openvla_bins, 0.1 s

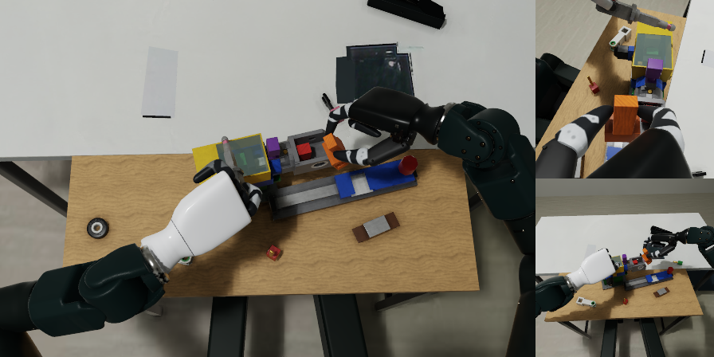R 96 -50 841, -71 46 53, -36 -89 29, 20, tips 7 75 187, 23 118 185, 7 87 132, -14 98 127, -34 112 121. L -43 16 820, 30 -36 89, 80 -42 -44, 18, tips 11 105 180, 1 132 194, 15 94 146, 37 102 140, 57 114 131. Camera 1017, 0 -29 -96

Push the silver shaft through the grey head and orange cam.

128 122 127 120 120 136 0 128 128 128 128 128 128 128 128 128 128 128 128 128 128 128 129 129 128 128 128 129 0 128 128 128 128 128 128 128 128 128 128 128 128 128 128 128
